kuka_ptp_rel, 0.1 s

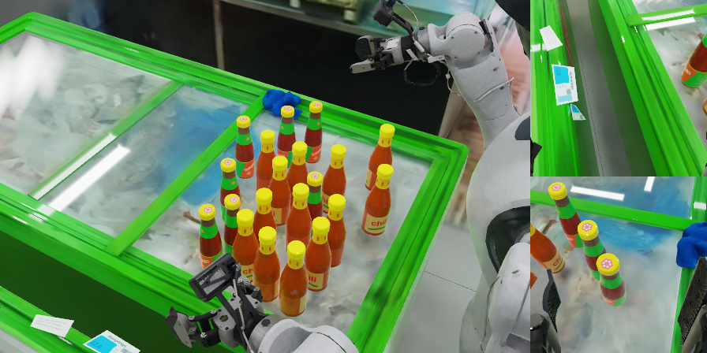R joints -68 -60 113 -129 -40 -4 79, 473 -326 361, 90 26 -36, 26 -96 -3, 90. L joints 84 -84 -124 -127 50 -32 -62, 454 354 286, 94 -24 -26, -25 -97 0, 121. Camera 124 732 998, 36 -64 -68, -87 -49 0

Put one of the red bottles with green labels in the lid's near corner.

R: PTP_REL {A1 4.69, A2 1.97, A3 -6.31, A4 2.45, A5 -2.47, A6 4.54, A7 3.22}
R: GRIP(49.0)
